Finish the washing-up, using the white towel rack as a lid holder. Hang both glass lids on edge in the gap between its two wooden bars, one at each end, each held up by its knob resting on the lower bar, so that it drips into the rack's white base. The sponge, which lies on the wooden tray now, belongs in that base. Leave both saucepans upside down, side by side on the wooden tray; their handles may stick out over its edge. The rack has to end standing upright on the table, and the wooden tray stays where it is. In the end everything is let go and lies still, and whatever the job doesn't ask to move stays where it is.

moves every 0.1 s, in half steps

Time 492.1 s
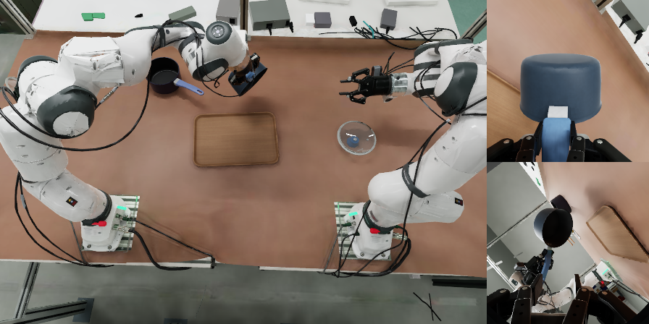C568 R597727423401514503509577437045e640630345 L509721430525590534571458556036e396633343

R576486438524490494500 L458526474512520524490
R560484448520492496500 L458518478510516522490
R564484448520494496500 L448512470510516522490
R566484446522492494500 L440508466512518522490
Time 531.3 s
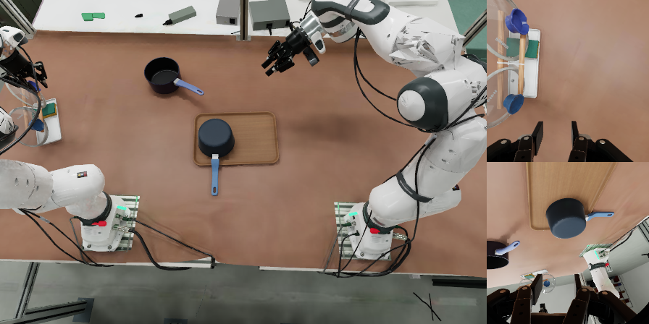C568 R521708426428559465525475407046e616630345 L312718413501600500591500542040e362619309

L568490534502492500500
L570492538502492500500
L578492544502490500500
L564492540502492500500
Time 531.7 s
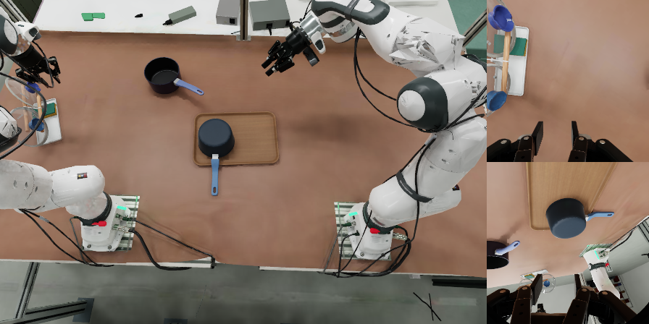C568 R521708426428559465525475407046e616630345 L324718418501600500589500546040e363619309

L564492544502492500500
L564494550502490500500
L570494560502488500500
L556496556502492500500
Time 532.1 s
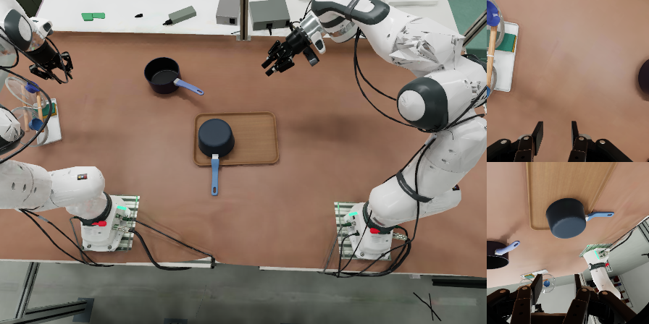C568 R521708426428559465525475407046e616630345 L335717423501600500586499551040e364619310

L560498560502492500500
L562500564502490500500
L570500570502488500500
L558500564502492500500
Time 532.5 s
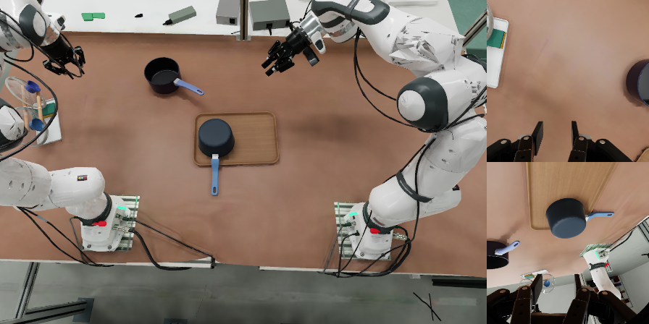C568 R521708426428559465525475407046e616630345 L345717428500600500583500555040e364619314

L560500566502492500500
L564500568502490498500
L572500572502488498500
L560500564502492498500
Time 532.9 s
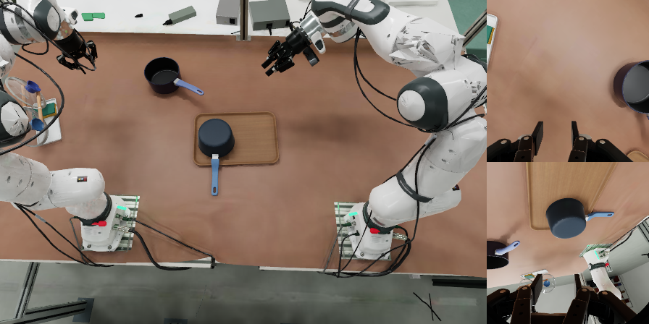C568 R521708426428559465525475407046e616630345 L355717435501600500580499559040e365620319

L562506566502492500500
L566510568502490500500
L574514572502488500500
L560512564502490498500
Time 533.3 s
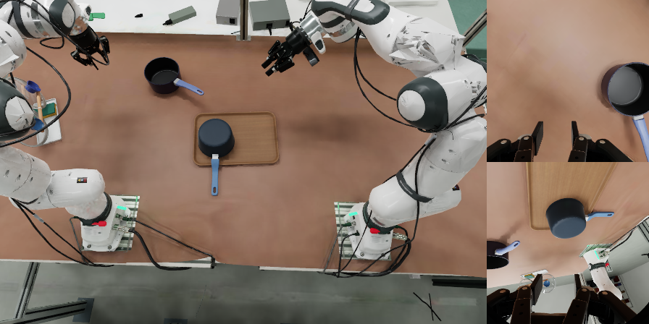C568 R521708426428559465525475407046e616630345 L365718441501600500577499564040e365621324

L560522564502490498500
L558532566502488498500
L566540568502486500500
L556534560502488500500
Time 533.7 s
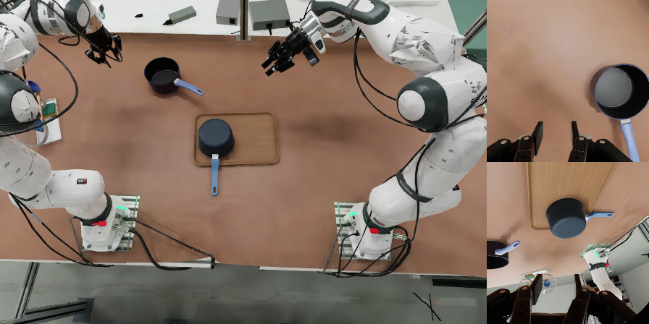C568 R521708426428559465525475407046e616630345 L375722446501600500573499568040e366622331

L554546558502490500500
L548554558502488500500
L548566560504486502500
L538554552502490502500
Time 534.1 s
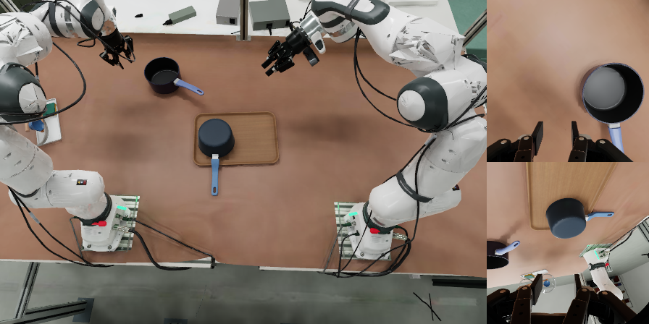C568 R521708426428559465525475407046e616630345 L383730451503600500568498573040e367625338

L534564550502490502500
L528570548504490504500
L528580548504490504500
L522568540504492504500
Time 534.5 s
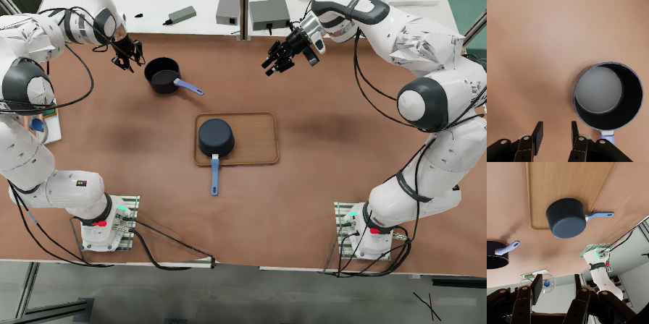C568 R521708426428559465525475407046e616630345 L388740455504600500563497577040e368628345

L518572538504494506500
L512570536504494506500
L508566534504494506500
L506562532504494506500
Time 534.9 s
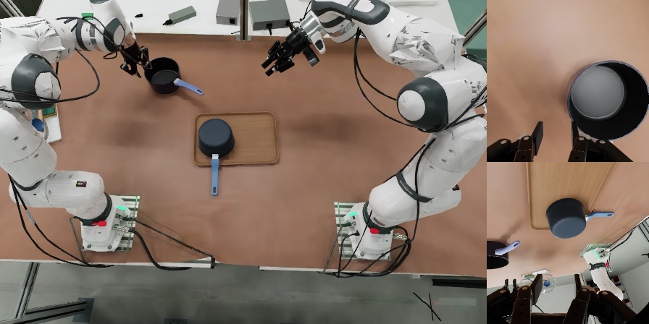C568 R521708426428559465525475407046e616630345 L391749456504600500560497580040e368630350

L502552530504496506500
L500542528504498506500
L498534528504500508500
L498526528504500508500
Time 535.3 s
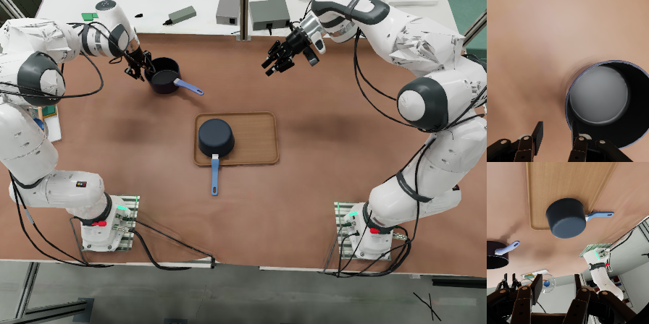C568 R521708426428559465525475407046e616630345 L393756457505600500557498582040e369633354

L498524528504500508500
L498524528506500506500
L496524526506500506500
L494526526504500508500
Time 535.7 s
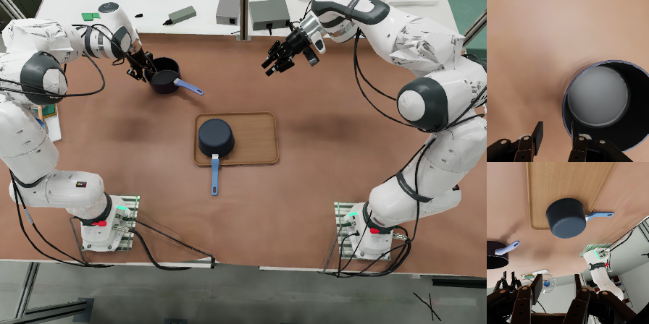C568 R521708426428559465525475407046e616630345 L394758458505600500556497583040e369634356

L494520522504502508500
L492514522504502508500
L492510524506502508500
L490506524506502508500
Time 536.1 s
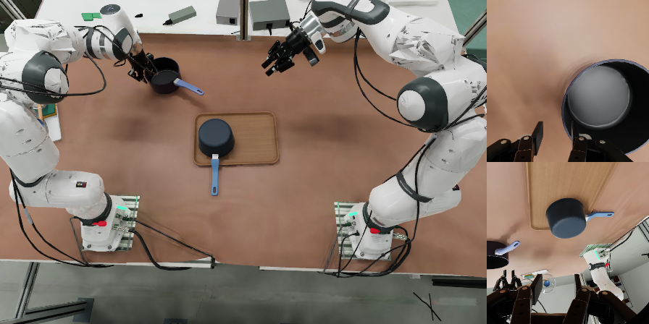C568 R521708426428559465525475407046e616630345 L394760458504600500556498583040e369635357

L490506524504504508500
L490506522504504506500
L492506520504502506500
L496506514
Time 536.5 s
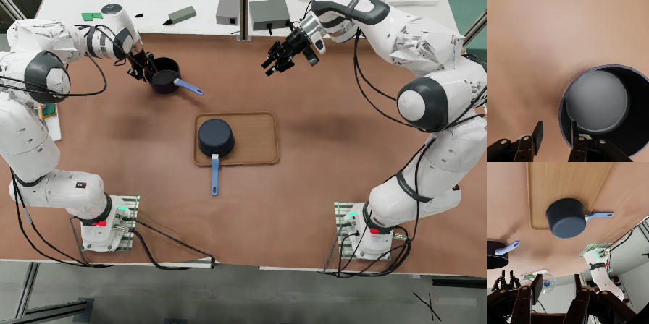C568 R521708426428559465525475407046e616630345 L393761460502600502557498582040e370635358

L498504508
hold
hold
L498496498
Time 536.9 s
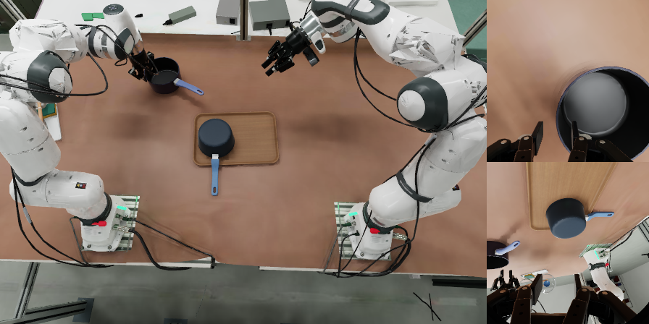C568 R521708426428559465525475407046e616630345 L393761461501600502557498582040e370636359

L498498496
L498498496
L500498496
L500498496
L500498496
L500498496
L500498496
L498514496
L498532496
L498546496
L498558496500502500500
L498558498
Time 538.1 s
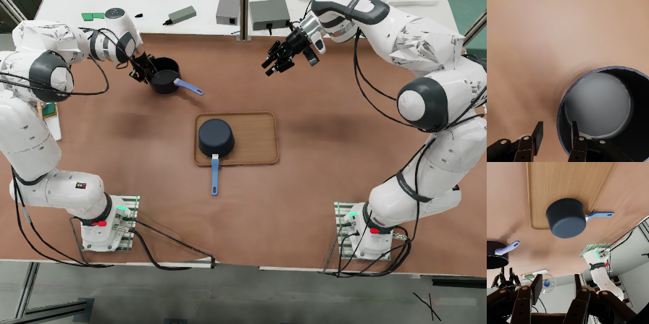C568 R521708426428559465525475407046e616630345 L393766461501600502557498582040e370637360

L498552500
L500544500
L500538502
L500534502
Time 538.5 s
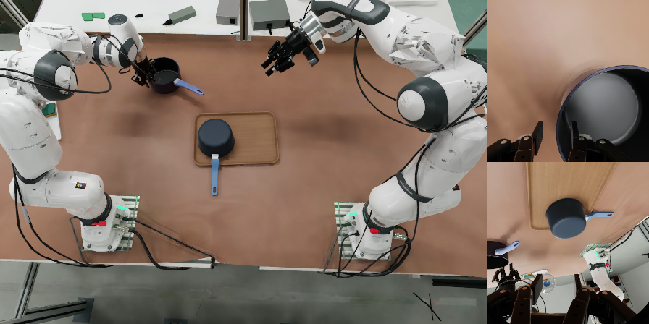C568 R521708426428559465525475407046e616630345 L393772461501600502557498582040e370639363

L498534502
L498528502
L500520502
L500512502
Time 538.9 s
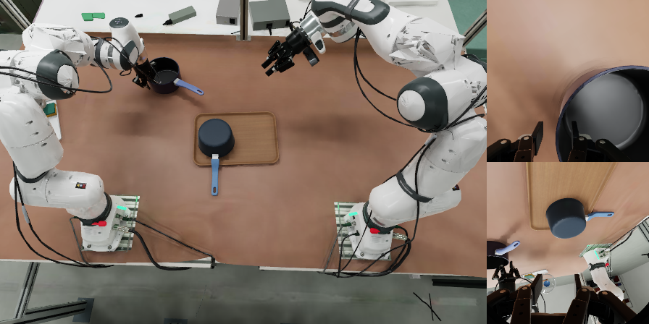C568 R521708426428559465525475407046e616630345 L393775461501600502557498582040e370641364

L500508502
L500506502500502500460
L500506502500502500460
L500506502500502500461
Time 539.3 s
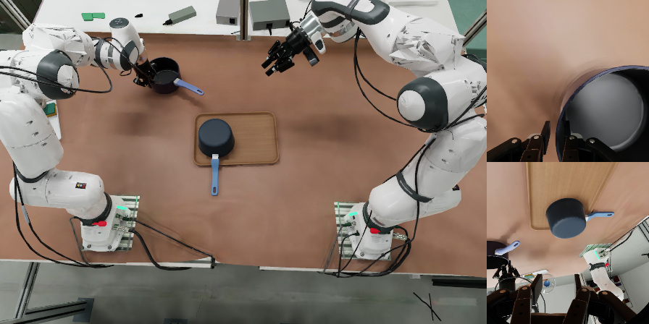C568 R521708426428559465525475407046e616630345 L393775461501600502557498582014e370641364

L500506502500502500478
L500506500500500500495
L500506500500500500495
L500506500500500500495
L500506500
L500506500
L500506500
L500506500
R490494506504500496524 L500478500
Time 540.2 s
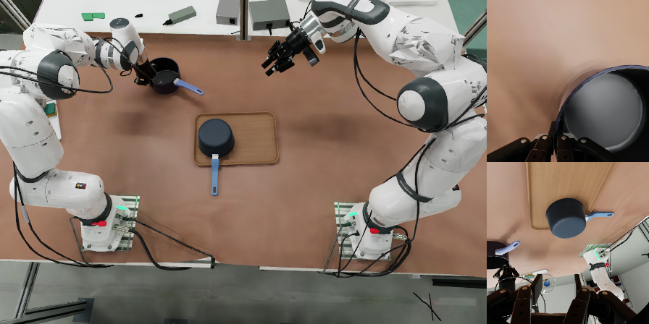C568 R521708426428559465525475407046e615630345 L393775461501600502557498582006e371641364

R482490512510502494524 L500452500
R468482524516504488524 L504422500
R458476534524504482512 L506394498500500496495
R462478530520504482500 L506390494
